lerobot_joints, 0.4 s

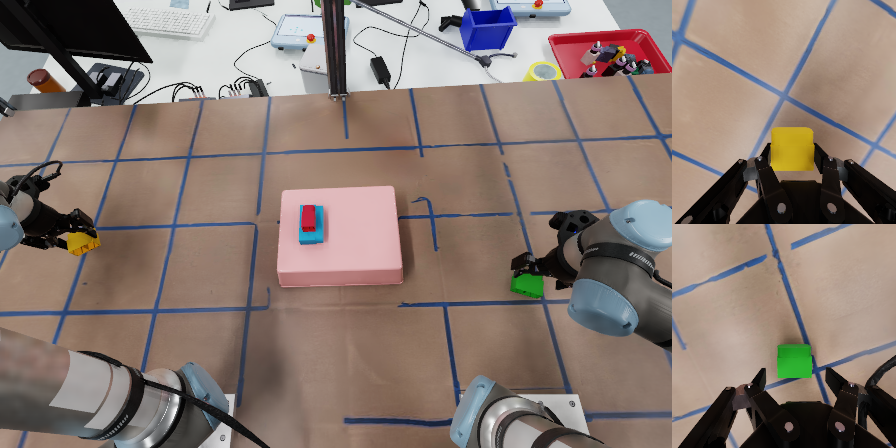R joints 56 -95 141 -137 -90 -14, 354 -452 57, 0 0 -100, -33 -94 0, 87. L joints -44 -109 -108 -52 90 18, 481 677 76, 0 0 -100, 47 -88 0, 62. Camera 173 -25 802, 41 5 -91, -1 -100 -5
{"right_j1.pos": 56.0, "right_j2.pos": -95.2, "right_j3.pos": 140.9, "right_j4.pos": -136.5, "right_j5.pos": -89.9, "right_j6.pos": -14.5, "right_grip.pos": 99, "left_j1.pos": -44.4, "left_j2.pos": -109.2, "left_j3.pos": -108.2, "left_j4.pos": -52.2, "left_j5.pos": 89.7, "left_j6.pos": 17.8, "left_grip.pos": 71}

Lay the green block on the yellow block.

{"right_j1.pos": 56.1, "right_j2.pos": -95.1, "right_j3.pos": 140.9, "right_j4.pos": -136.5, "right_j5.pos": -89.9, "right_j6.pos": -14.5, "right_grip.pos": 100, "left_j1.pos": -63.6, "left_j2.pos": -109.8, "left_j3.pos": -101.3, "left_j4.pos": -58.8, "left_j5.pos": 90.2, "left_j6.pos": 5.6, "left_grip.pos": 26}
